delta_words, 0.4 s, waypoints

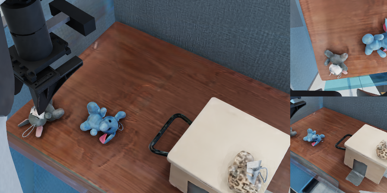R -212 510 402, 0 100 -2, 75 -2 -66, 68. Camera 600, 0 78 62, 100 0 0

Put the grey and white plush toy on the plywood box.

R left 1 down 72 away 1 ccw 1 open 5
